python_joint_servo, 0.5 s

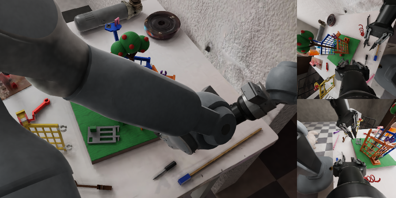R joints -20 21 -46 108 34 -11 -41, 362 -124 99, 10 71 -70, 99 -10 5, 29. L joints 137 83 -83 -115 -138 31 -57, 406 -29 155, 47 0 -88, -80 -43 -43, 16. Camera 66 184 845, 51 -28 -81, -38 -92 8
right.servo_j([-0.354, 0.360, -0.802, 1.893, 0.585, -0.195, -0.715])
right.gripper.move(0.029)
left.servo_j([2.392, 1.457, -1.454, -2.008, -2.410, 0.543, -0.994])
left.gripper.move(0.016)

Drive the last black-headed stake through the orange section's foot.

right.servo_j([-0.344, 0.517, -0.776, 1.697, 0.441, -0.075, -0.970])
right.gripper.move(0.030)
left.gripper.move(0.017)
